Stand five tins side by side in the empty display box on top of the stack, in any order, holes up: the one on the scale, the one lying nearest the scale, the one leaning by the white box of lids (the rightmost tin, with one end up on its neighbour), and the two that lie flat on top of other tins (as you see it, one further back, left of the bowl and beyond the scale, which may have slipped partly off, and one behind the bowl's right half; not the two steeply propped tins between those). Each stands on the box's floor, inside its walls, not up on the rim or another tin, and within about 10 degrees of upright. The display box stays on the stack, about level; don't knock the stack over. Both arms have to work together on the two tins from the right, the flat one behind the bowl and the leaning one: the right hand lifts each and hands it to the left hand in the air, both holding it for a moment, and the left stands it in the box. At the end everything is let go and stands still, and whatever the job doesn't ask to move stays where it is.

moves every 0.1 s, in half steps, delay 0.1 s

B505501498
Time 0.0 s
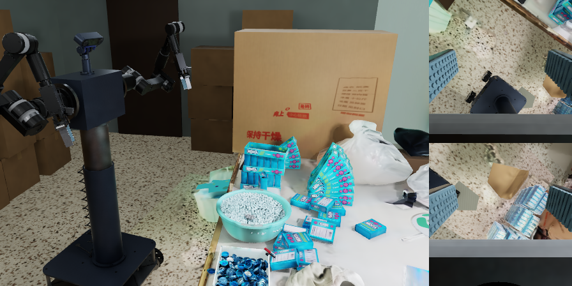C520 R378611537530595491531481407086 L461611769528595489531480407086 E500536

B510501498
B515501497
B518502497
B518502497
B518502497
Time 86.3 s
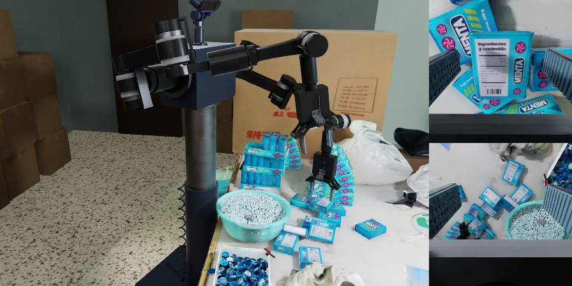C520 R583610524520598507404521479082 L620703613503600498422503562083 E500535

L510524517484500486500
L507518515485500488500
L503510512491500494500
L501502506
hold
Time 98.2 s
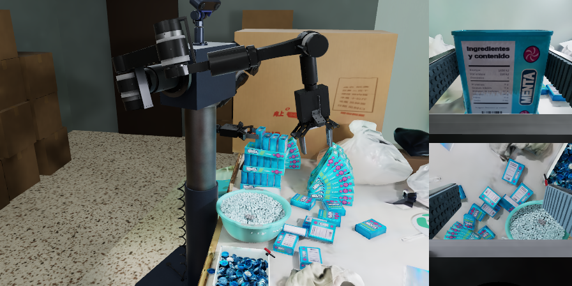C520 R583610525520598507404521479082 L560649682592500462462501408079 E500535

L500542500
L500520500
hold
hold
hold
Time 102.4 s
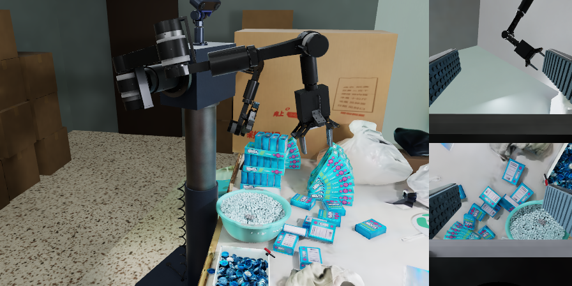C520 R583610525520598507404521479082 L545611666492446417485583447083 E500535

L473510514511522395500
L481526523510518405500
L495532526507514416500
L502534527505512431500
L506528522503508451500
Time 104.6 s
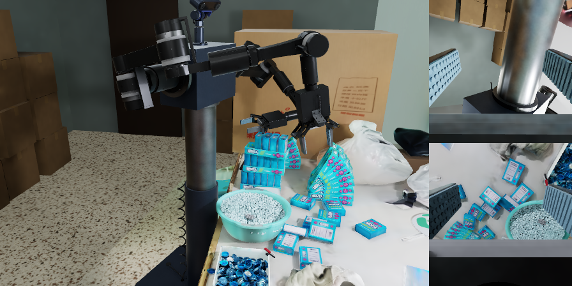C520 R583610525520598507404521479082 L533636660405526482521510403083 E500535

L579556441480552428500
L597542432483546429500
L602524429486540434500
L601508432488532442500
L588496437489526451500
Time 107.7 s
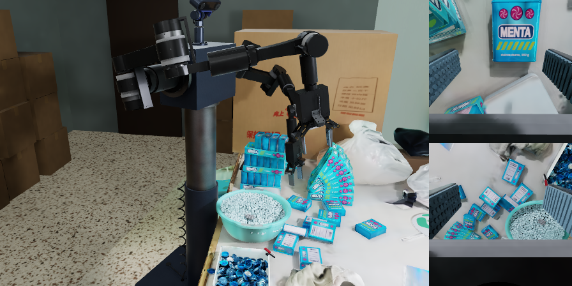C520 R583610524520598507404521479082 L598697643513599491442500419083 E500535

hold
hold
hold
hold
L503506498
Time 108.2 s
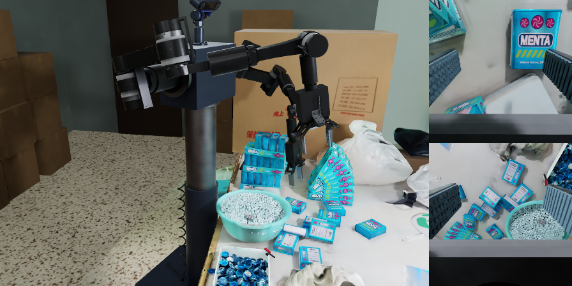C520 R583610524520598507404521479082 L598697643513599491442500419083 E500535

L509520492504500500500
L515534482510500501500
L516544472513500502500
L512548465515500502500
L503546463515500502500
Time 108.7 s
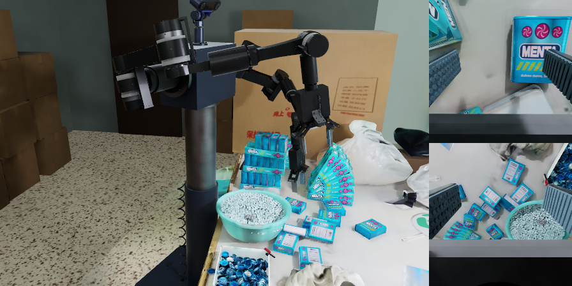C520 R583610525520598507404521479082 L602707637512599499442507419083 E500535

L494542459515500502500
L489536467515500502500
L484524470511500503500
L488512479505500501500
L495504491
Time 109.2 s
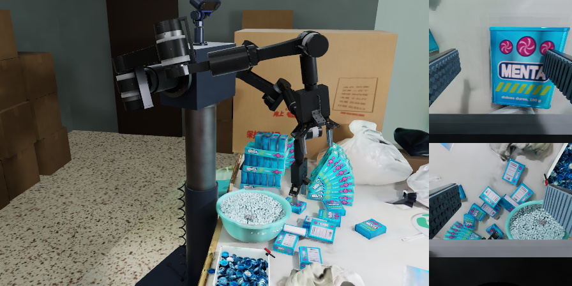C520 R583610525520598507404521479082 L599715630510599511442515420083 E500535

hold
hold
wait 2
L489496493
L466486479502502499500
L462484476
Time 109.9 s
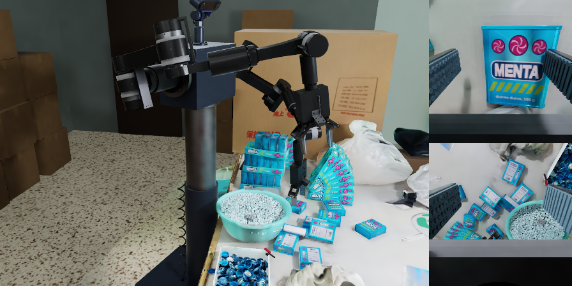C520 R583610525520598507404521479082 L597714628511599512442516420083 E500535

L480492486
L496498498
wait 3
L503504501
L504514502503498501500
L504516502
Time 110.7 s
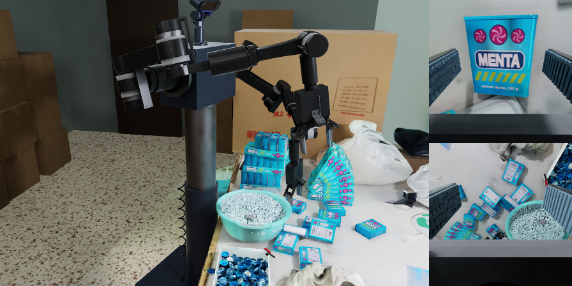C520 R583610525520598507404521479082 L594714627511599513442517420083 E500535

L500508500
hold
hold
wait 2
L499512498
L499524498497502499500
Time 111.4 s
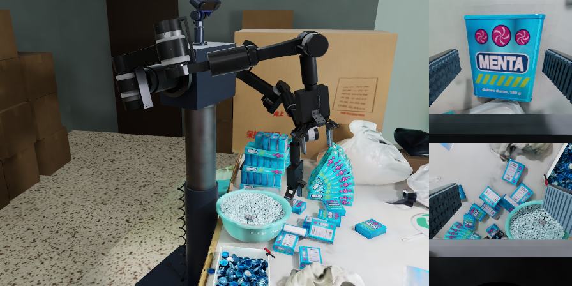C520 R583610525520598507404521479082 L594716627510599513442517420083 E500535

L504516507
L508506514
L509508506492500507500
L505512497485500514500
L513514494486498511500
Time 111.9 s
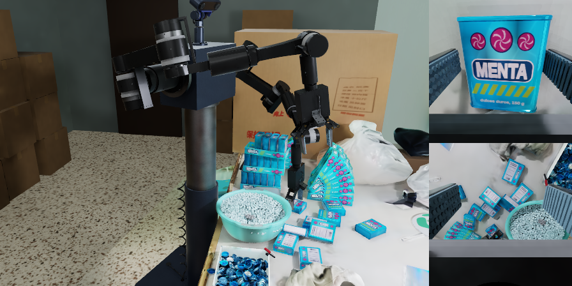C520 R583610525520598507404521479082 L596720628506600507440509420083 E500535

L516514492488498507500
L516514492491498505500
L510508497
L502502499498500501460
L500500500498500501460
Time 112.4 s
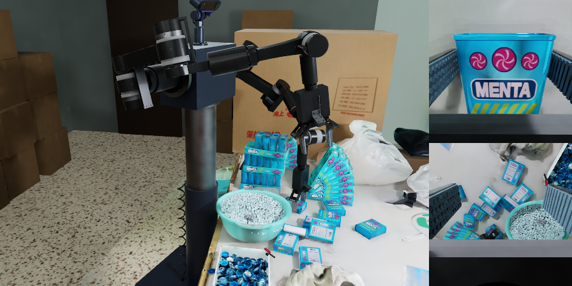C520 R583610525520598507404521479082 L598722626502600500441501419078 E500535

L500500500500500500460
L500500500500500500460
L500498500501500502460
L500486500
L499476498
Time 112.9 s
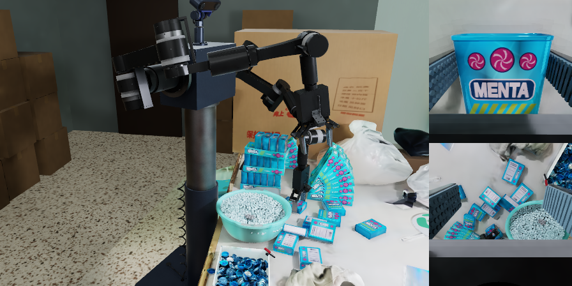C520 R583610525520598507404521479082 L599722626501600500441500419078 E500535

L500472500
L500472500
L502472499
L502472499
L502472499
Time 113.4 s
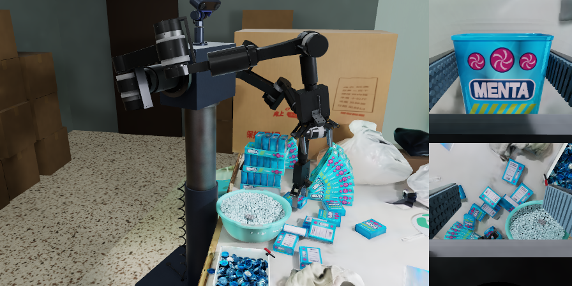C520 R583610525520598507404521479082 L598714626501600500440500420078 E500535

L500484500
L500496500
hold
hold
L498496501500498500490
L494490506498488504490
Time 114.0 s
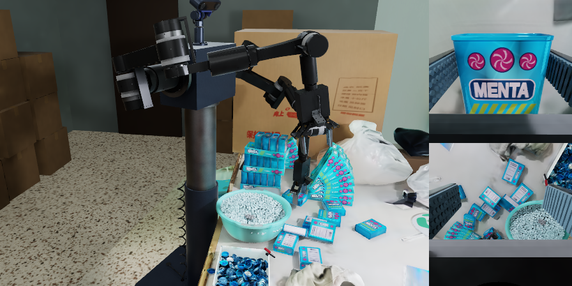C520 R583610525520598507404521479082 L598712626501600500441500419078 E500535

L487482510496476509490
L482472516495466515490
L475458517495458519490
L471446518496450524490
L465436516494442529490
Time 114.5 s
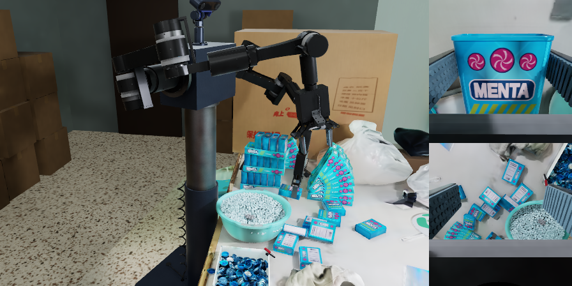C520 R583610524520598507404521479082 L592703629486599493474490404078 E500535

L459422513494436532490
L458410507496434535490
L457398503496434540490
L455388495497434542490
L454378490498434543490
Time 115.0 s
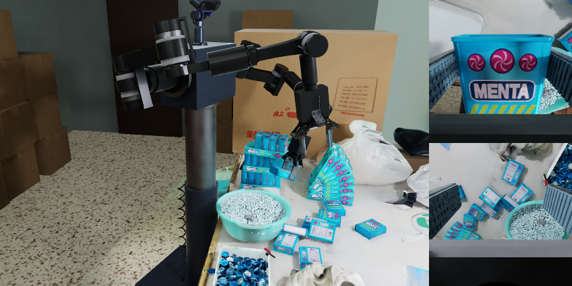C520 R583610524520598507404521479082 L579677630462589473540490409078 E500535

L459374487498438543490
L463372485497442544490
L467372480498446546490
L473380483498452543490
L476390484498460539490
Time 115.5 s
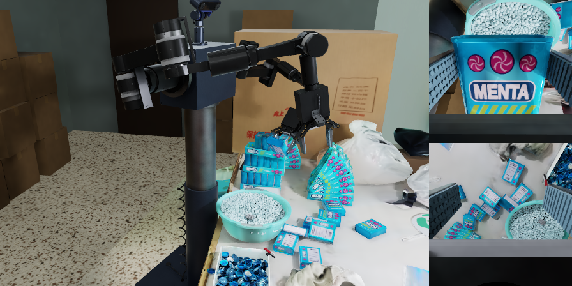C520 R583610524520598507404521479082 L568643626449569448580516443078 E500535

L483402487499466536490
L488420488499474529490
L492440491498482520490
L495466496497490511490
L499488498
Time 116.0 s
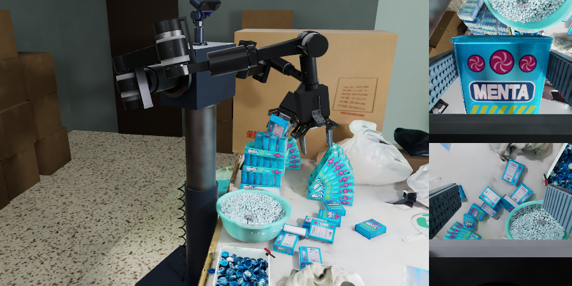C520 R583610525520598507404521479082 L565624623447556436585535460078 E500536

hold
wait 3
L495502503501500502490
L484504508503500510490
L466508514504502518490
L451510520505504527490
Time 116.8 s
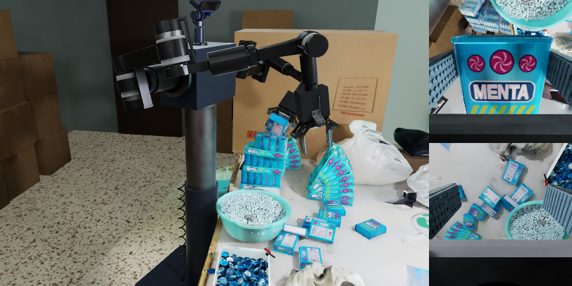C520 R583610525520598507404521479082 L561625624443553437582542461078 E500536

L436508525506504536490
L424502530507502542490
L419496536507502550490
L418488538508500556490
L421478539509500560490
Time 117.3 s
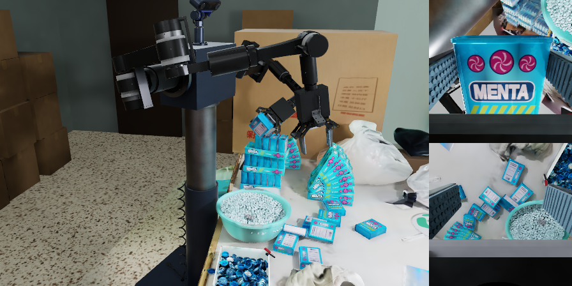C520 R583610525520598507404521479082 L541624633424528441556575463078 E500536

L428470539507498566490
L438462540508494570490
L451456539507492573490
L469456538507488573490
L485458537507484573490
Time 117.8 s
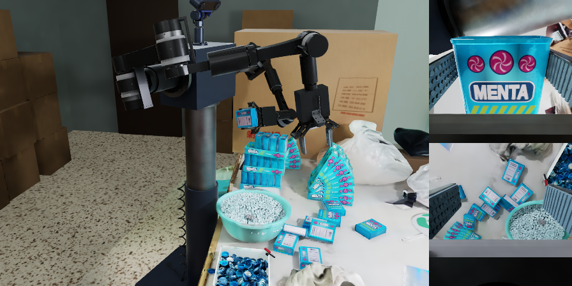C520 R583610525520598507404521479082 L527613643426480436499596471078 E500536

L502466538507478573490
L519476540509474572490
L530490542509472569490
L536506548512470565490
L539520553514466562490
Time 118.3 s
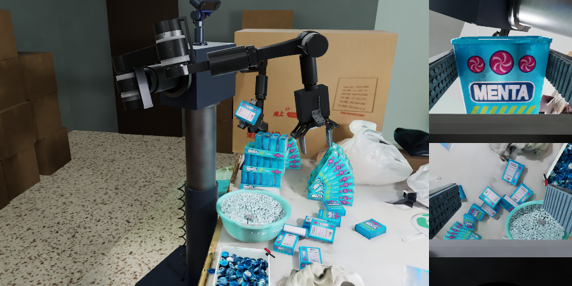C520 R583610524520598507404521479082 L533608654469449420446579471078 E500536

L539530560514464557490
L536540570516464553490
L530546576519466547490
L521550581521466541490
L514548585522468536490
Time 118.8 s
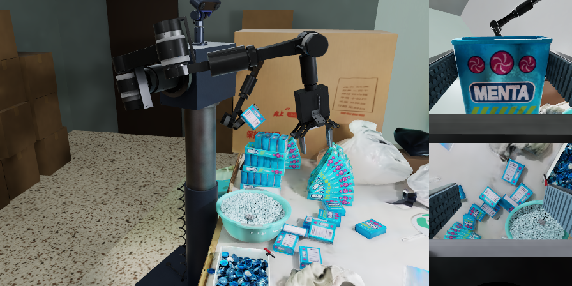C520 R583610524520598507404521479082 L542619673521460411426553459078 E500536

L506544583522470531490
L500540580521474527490
L496532575520478521490
L496524566517480516490
L492518552513484513490
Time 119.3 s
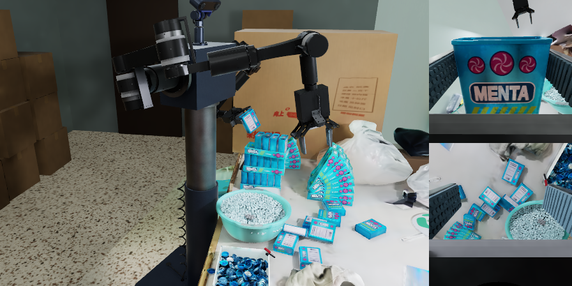C520 R583610525520598507404521479082 L543629694548484414426545450078 E500536

L494512536511490510490
L496506521506496506490
L498502508
hold
hold
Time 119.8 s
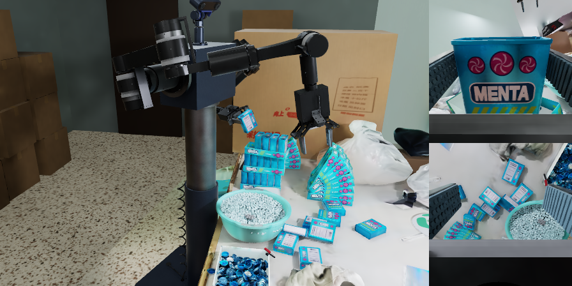C520 R583610525520598507404521479082 L542630699553491416426544449078 E500536

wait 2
L502500496498494501490
L508506486493482507490
L515512475484468517490
L520516467478456525490
L519518465474450527490
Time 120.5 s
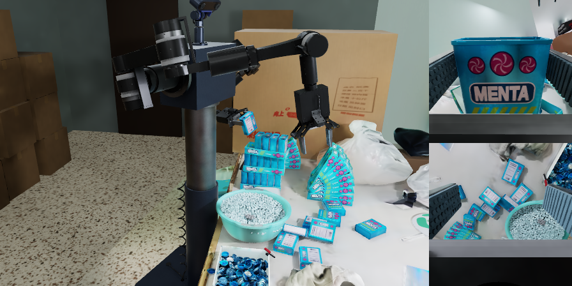C520 R583610524520598507404521479082 L545633695571490430435530430078 E500536

L512520467474450530490
L507520470476456529490
L503516475479464522490
L501510486487478513490
L499504494496492505490
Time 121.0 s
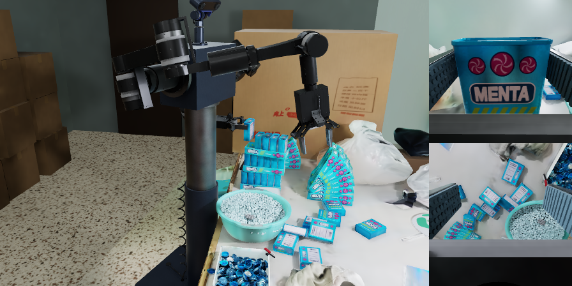C520 R583610524520598507404521479082 L547638688592497461461502408079 E500536

hold
hold
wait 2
L509518495
L527552486498502497490
L531558486
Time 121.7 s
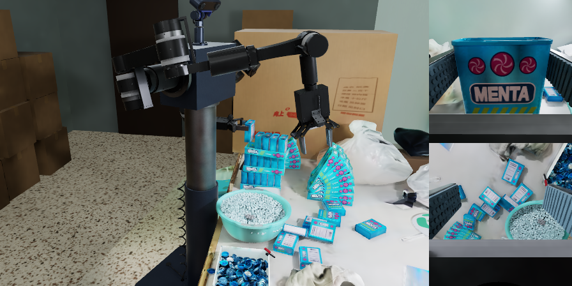C520 R583610524520598507404521479082 L549642687592497462462501408079 E500536

L516528492
L504504500
L500500500
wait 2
L500514500
L500540500
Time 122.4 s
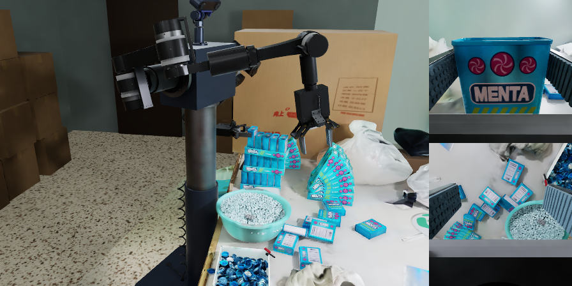C520 R583610524520598507404521479082 L551648686592496461461501408079 E500536

L502542499
L502520499
hold
hold
hold
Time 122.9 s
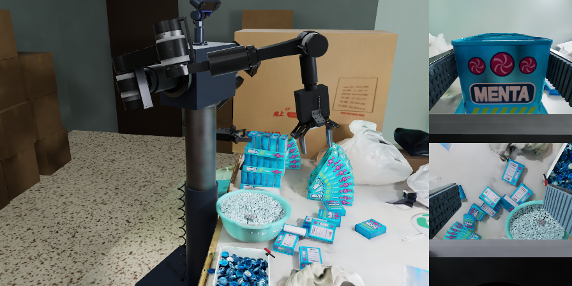C520 R583610524520598507404521479082 L551653686592496461461501408079 E500536

hold
L500498500500500500514
L500498500500500500507
L500500500500500500507
L500500500500500500505
hold
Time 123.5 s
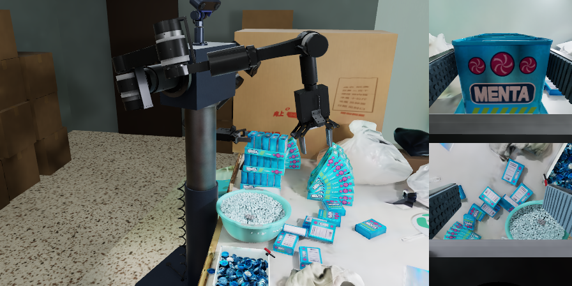C520 R583610524520598507404521479082 L551653686592496461461501408083 E500536

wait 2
L492498502
L481496507
L479494508497500499500
L490496504
hold
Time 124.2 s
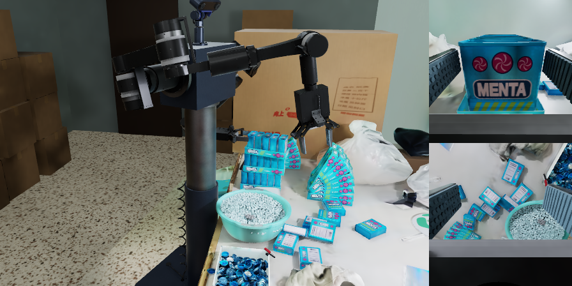C520 R583610524520598507404521479082 L549652687592495461461500408083 E500536

hold
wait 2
L464484515
L398452541
L389444545
L444472523
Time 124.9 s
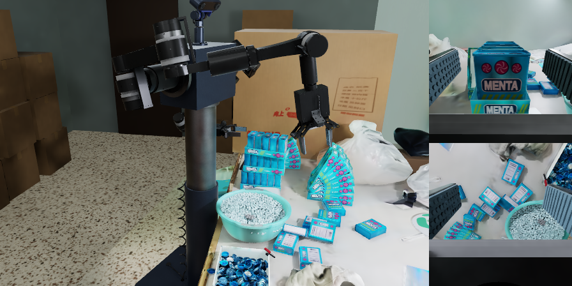C520 R583610524520598507404521479082 L533645694592495461461500408083 E500536

L489494505
hold
hold
hold
hold
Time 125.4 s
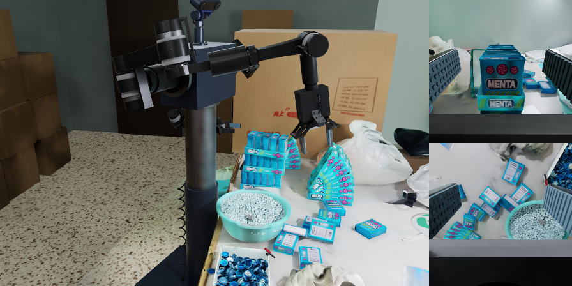C520 R583610525520598507404521479082 L531644695592495462462500408083 E500536

hold
hold
hold
hold
hold
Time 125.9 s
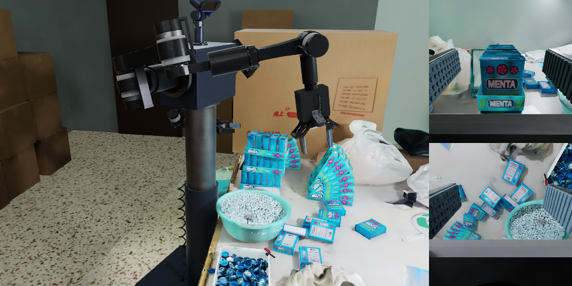C520 R583610525520598507404521479082 L531644695592495462462500408083 E500536

hold
hold
hold
hold
hold
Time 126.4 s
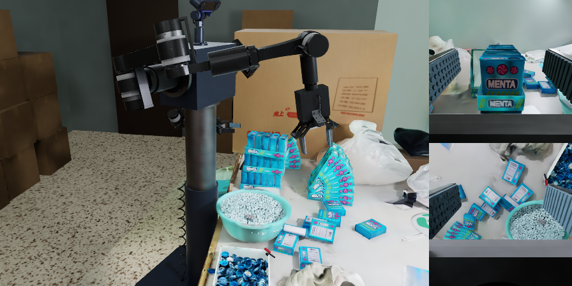C520 R583610525520598507404521479082 L531644695592495462462500408083 E500536

done
